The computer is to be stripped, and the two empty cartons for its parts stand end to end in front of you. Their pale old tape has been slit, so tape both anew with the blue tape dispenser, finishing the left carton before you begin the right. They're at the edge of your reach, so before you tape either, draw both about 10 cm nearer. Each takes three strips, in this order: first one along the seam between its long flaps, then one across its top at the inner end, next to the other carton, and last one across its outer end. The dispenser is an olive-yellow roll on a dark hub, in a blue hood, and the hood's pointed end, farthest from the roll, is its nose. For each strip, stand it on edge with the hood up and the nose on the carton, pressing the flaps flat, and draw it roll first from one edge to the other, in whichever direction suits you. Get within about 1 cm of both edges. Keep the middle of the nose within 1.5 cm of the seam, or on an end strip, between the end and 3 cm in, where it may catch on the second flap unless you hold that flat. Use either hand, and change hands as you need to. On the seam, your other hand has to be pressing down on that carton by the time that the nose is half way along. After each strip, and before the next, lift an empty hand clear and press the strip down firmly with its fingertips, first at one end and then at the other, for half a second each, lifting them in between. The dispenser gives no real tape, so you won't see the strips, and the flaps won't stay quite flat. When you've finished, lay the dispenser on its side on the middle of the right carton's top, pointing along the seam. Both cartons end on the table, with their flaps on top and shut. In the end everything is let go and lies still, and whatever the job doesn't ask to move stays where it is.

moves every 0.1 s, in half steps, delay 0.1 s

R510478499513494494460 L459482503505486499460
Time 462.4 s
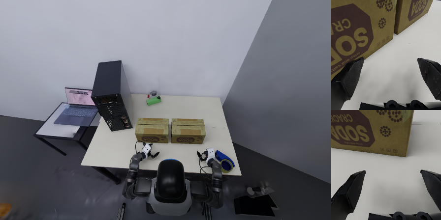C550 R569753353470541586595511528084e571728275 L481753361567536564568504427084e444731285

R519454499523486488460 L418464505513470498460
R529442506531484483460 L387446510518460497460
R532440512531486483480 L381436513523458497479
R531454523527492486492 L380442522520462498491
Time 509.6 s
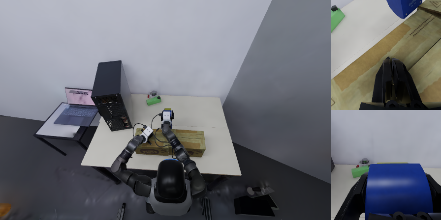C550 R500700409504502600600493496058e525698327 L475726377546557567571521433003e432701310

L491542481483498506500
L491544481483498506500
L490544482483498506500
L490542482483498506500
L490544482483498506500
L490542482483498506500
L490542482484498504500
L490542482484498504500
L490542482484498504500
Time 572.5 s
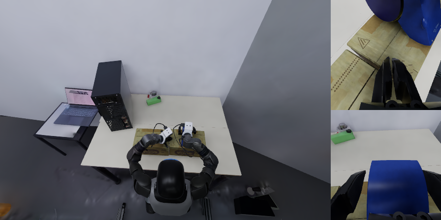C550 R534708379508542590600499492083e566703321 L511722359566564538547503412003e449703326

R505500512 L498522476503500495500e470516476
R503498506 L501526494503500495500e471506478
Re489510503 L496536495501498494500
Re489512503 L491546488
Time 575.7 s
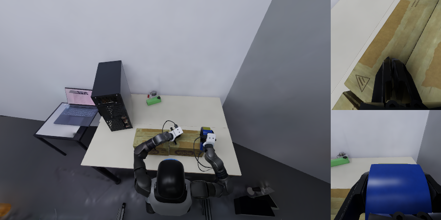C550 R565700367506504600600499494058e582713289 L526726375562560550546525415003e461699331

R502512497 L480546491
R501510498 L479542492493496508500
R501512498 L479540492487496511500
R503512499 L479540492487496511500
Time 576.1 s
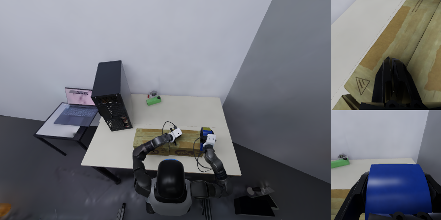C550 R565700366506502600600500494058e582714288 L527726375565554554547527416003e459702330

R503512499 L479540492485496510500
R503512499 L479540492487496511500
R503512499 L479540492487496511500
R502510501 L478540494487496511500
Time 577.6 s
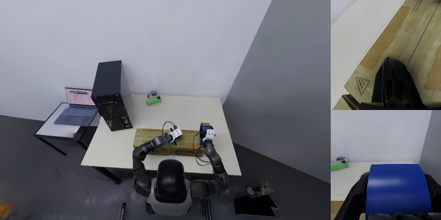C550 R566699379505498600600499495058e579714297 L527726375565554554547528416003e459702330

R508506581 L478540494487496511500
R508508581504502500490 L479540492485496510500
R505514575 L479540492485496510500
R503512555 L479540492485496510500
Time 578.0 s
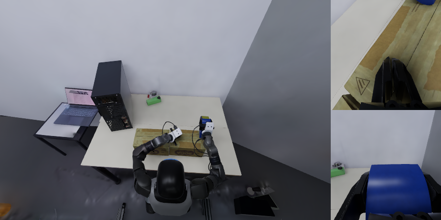C550 R567699393506493600600499494058e575713307 L527726375565554554547528416003e459702330

R501506545e478490533 L480540495485496510500
R492498565500496500490e467484552 L480540495487496511500
R497504563 L481540493487496511500
R503498534 L479540492485496510500
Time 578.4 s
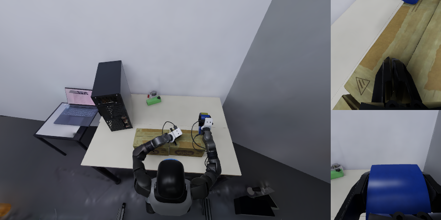C550 R568699400505494600600499495058e571711313 L527726375565554554547528416003e459701330

R500498523 L480540491485496510500
R496496519 L479540492485496510500
R493492517 L478540494487496511500
R492492518 L480540495487496511500
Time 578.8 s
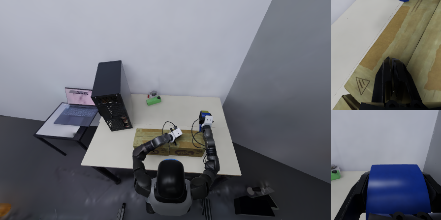C550 R569699403506495600600499494058e569709316 L527726375565554554547528416003e459701330

R492490518 L481540493487496511500
R491488520504498500490 L479540492485496510500
R490486513504498500490 L479540492486496508500
R489484507507496500490 L479540492485496510500
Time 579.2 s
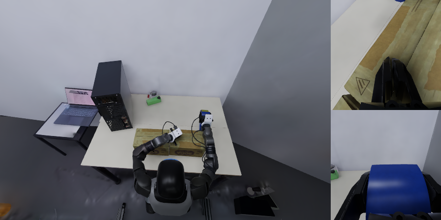C550 R569700406507496600600499493058e568708318 L527726375565554554547528416003e459701330

R489482503505496499490 L481540493485496510500
R489484503505496499490 L479540492485496510500
R500500500500500500490 L481540493487496511500
L481540493487496511500
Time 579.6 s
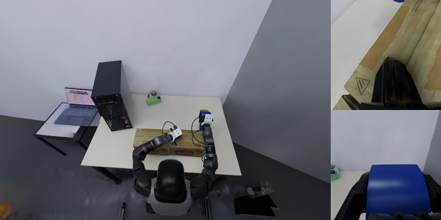C550 R569700406506495600600499494058e568707318 L527726375565554554547528416003e459701331

L478540494487496511500
L479540492485496510500
L479540492485496510500
L479540492485496510500
L479540492485496510500
L481540493487496511500
L481540493487496511500
L479540492487496511500
L480540491485496510500
L479540492485496510500
L478540494485496510500
R499472495 L487516502487496511500
R498444487 L498490508485496510500
R465456465493500500490 L495462509486494508500
R429468447489498503490 L493436508490494501500
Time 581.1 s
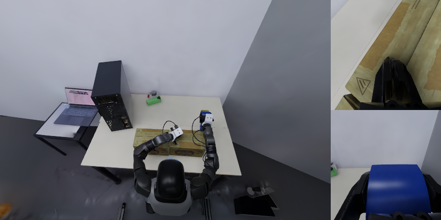C550 R570699404509502600600497491058e568707317 L526726375560562550545526414003e461699331

R402484433484498504490 L472432504497474485540
R402494431481500505490 L447446504500454472540
R402500431481500505490 L430454501501440466540
R406502431481500505490 L427444501507438465540
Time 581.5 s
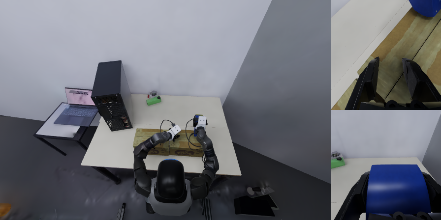C550 R551701390509519598600497491058e565710318 L517719376551557565568519430056e460702330

R411504431479500504490 L432430497512440463535
R409502430479500504490 L435424492517442463520
R429514451482500503490 L441412486524446463506e491524488
R448526474486498504490 L446408482528446461500e491512492
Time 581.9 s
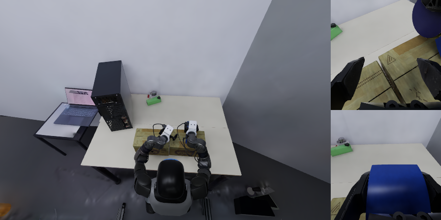C550 R537704380508532595600498493058e559713321 L509709375536543583589512455083e459709328

R479526492494502503490 L463434488519464472500
R485524498 L482468494507482483500
R493508500 L493494500500494496500
R492502502 L495498501
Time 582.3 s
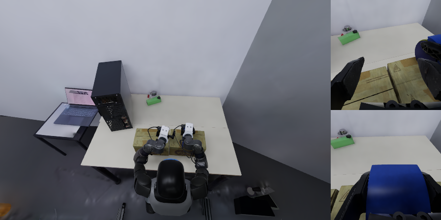C550 R536708379510534593600498491058e556715321 L505700374527531591595505470083e459710327

R493502500 L495498501
R493502500 L495498501
R493502500 L496498502
R493502500 L496498502
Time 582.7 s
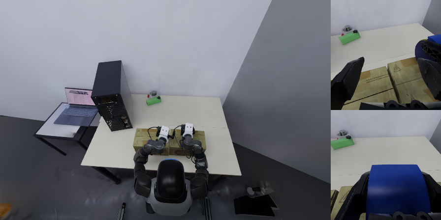C550 R536708379510534594599498490058e555715321 L505700374527531591595505470083e459710327

R493502500 L496500502
R495502501
R496502500
R496502500
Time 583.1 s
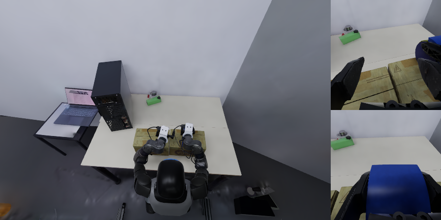C550 R535708379510534594599498490058e555715321 L505700374527531591596505471083e458710327

R496502500
R497502501500498500527
R497502501500498500527
R500500500500500500521
R503496499
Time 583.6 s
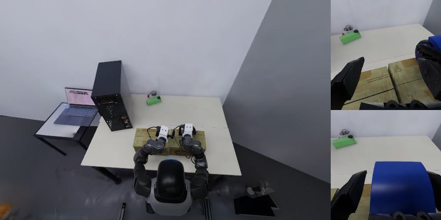C550 R534708379508534594600498492083e555716320 L504700374526531591596505471083e458710327

R504496500
R503496502
R503496502
R502458492514500499500
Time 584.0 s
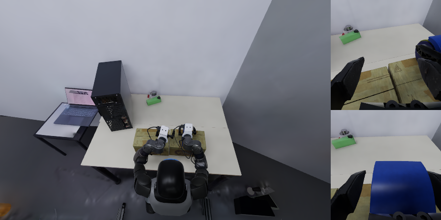C550 R534708379508535593600498492083e555715321 L504700374526531591596505471083e458710327

R499418481524500498500
R497404470534500497500
R492416465534498497500
R540454479515490497460 Le486488501
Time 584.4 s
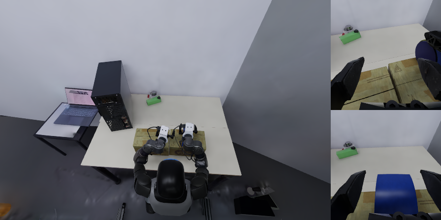C550 R534696376509519598600498491083e558712321 L504700374526531591596505471083e458710327

R585480494494480499460 Le482486499
R606514502475472499460 L504500498
R593538504466466503460 L510498494
R572570503460466502470e572466445 L532494498503498499500
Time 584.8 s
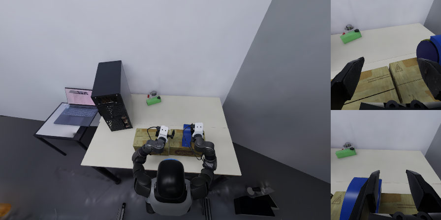C550 R551696375496528596600496505022e570707315 L504701374526532591596504471083e458709328

R566592502455466497486e564462443 L556492500505494499500
R559610502452466495500 L571494502506492497500
R551616504452466495500 L563496507508486498500
R548596505470480496500 L565494508510486499500
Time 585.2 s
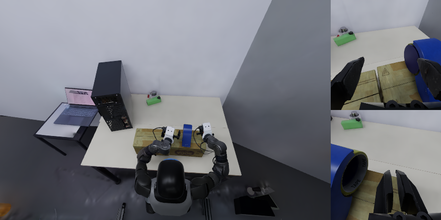C550 R562712374477554581596499527005e579702307 L517699373526528592596503472083e467708329

R542574504486492496500 L565494508510484499500
R523548504 L565494508510484499500
R516536505 L565494508510484499500
R510550487 L567492509512486500500
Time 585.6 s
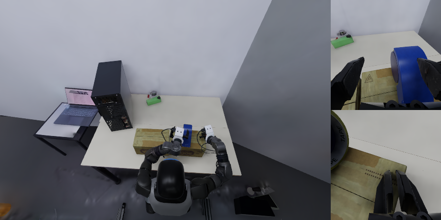C550 R567724374475559576595500531005e581702303 L530698374521524595597503478083e479707329

R510572467 L567492509512486500500
R507566465 L539496509509490501500
R506556471487502499500 L511498509505492499500
R509558473478502498500 L495496509504494500500
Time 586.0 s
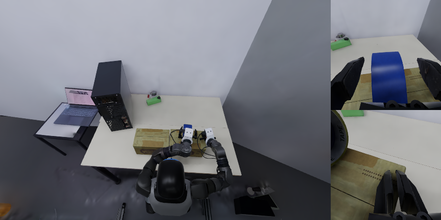C550 R567724374474548584595497532005e582706299 L539697374517521596598504482083e488704328

R509558473477502500500 L494496506
R509558473477502500500 L495496504
R507558472477502500500 L499494502
R507558472477502500500 L499494502
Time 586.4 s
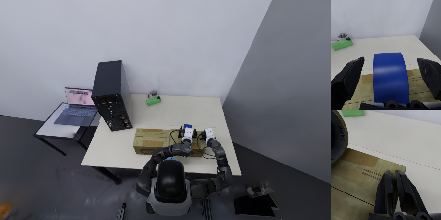C550 R567724374474548584595496532005e582706299 L538697375515520597599504484083e488704328

R507556472477502500500 L499496502
R507556472477502500500
R507556472477502500500
R505522491477502500500 L499516509490496501500
R503486511477504500500 L501532519479492504500
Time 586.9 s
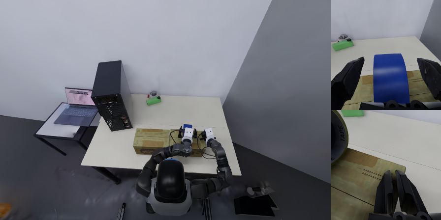C550 R567724375474549583595497532005e582705300 L538697375514520597599505485083e489704328

R504464505477504500500 L501546526469488505500
R508440498488504500500 L505552526465490505500
R506452462497504501500 L505552531468494502500
R501480431501508503500 L505548535474498501500
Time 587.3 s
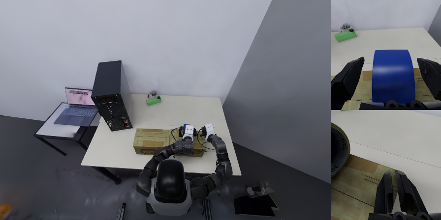C550 R567717374476559577595499530005e582701303 L538705380507535593599506490083e491701327

R494488411507506504500 L504532528484500500500
R488472414514504504500 L505518519491500499500
R488468414515506502500 L506510513
R491470413515506502500e514508413 L506506513
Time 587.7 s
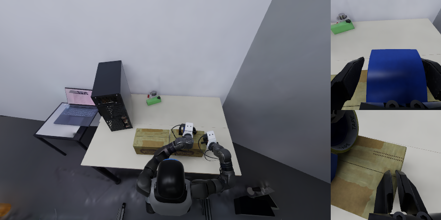C550 R566719358479558579597501525005e584705292 L539709384506542591599506491083e492699327

R492492430512502500500e508510419 L505504508
R491506455512500500500 L503502502
R492514486512500503500
R503528495505502499500 L504500498
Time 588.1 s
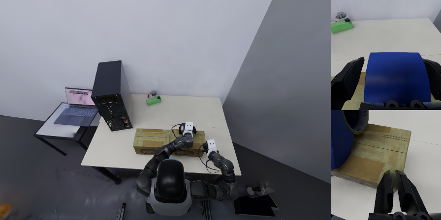C550 R564723348478555581597502525005e584710280 L539709385506542591599505491083e493699327

R508548486505502496500e485530459 L504500498
R507570472e477534436 L504500498
R506558474 L503500499500502500460
R508550475488500493500 L503500499500502500460
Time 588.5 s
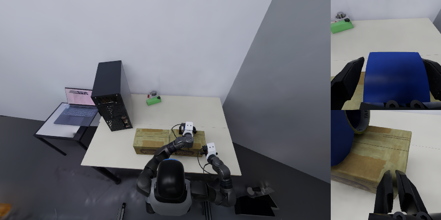C550 R564725348478543588597499524005e582715275 L539709385506542590599505491064e493699327

R505550475478500494500 L503500499500502500460e505506496
R506550474476502497500 L500500500499500502473
R506550474476502497500 L496500502500500500473
R506550474478502498500 L497500501500500500473
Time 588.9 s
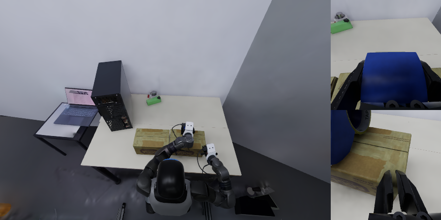C550 R564725348479543588597498525005e581715274 L539709385507542590599506490058e493699327

R508548475478502498500
R508550475478502498500
R506550474476502497500
R506548474476502497500
